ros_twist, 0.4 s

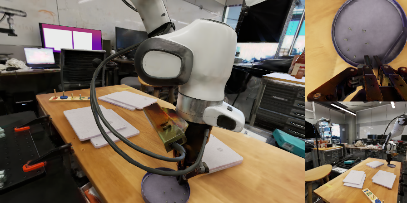R 389 -391 30, -2 1 -100, 46 89 0, 7. Camera 107 -541 333, 67 66 -34, 72 -69 8

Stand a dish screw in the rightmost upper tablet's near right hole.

twist: {linear: {x: 0.001, y: -0.001, z: -0.020}, angular: {x: 0.00, y: 0.01, z: 0.00}}
gripper: {position: 0.008}
